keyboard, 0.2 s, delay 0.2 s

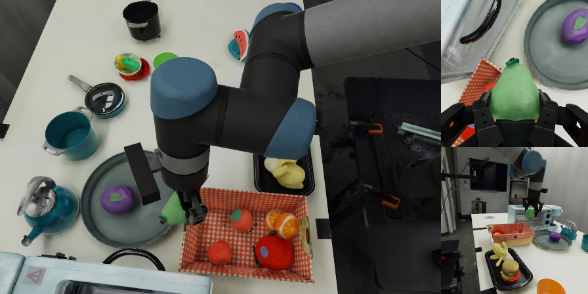R -61 553 163, -7 98 -20, -43 15 89, 55. Camera 750, 1 89 46, 100 -1 0

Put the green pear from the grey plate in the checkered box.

> a1 x40
